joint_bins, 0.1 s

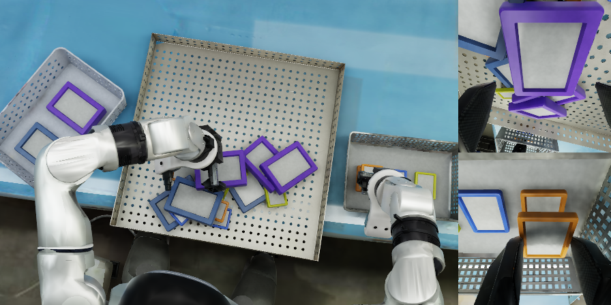R joints -91 -68 113 24 -68 -40 -4, 329 -268 49, 32 4 -95, -14 99 0, 38. L joints -99 42 -97 5 93 -50 21, 275 24 75, -1 -35 -94, 94 33 -13, 82. Camera 135 -35 966, 19 5 -98, 25 -97 0

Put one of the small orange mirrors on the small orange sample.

132 131 128 131 128 132 127 65 132 127 127 130 130 132 128 248
